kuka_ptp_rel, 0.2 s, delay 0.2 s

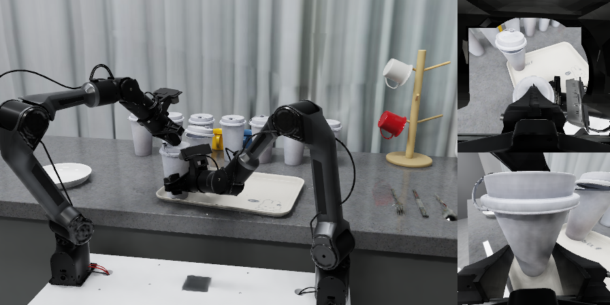R joints 67 101 -47 24 -40 -14, 262 113 57, 63 74 -23, 76 -65 0, 67. L joints -30 65 -60 -8 43 6, 265 120 165, 57 -38 -73, -55 -84 1, 0. Camera -910 -228 513, 94 16 -30, 17 -99 0

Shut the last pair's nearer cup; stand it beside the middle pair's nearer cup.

R: GRIP(63.6)
L: PTP_REL {A1 0.14, A2 -0.79, A3 -1.23, A4 -0.15, A5 -1.44, A6 0.25}
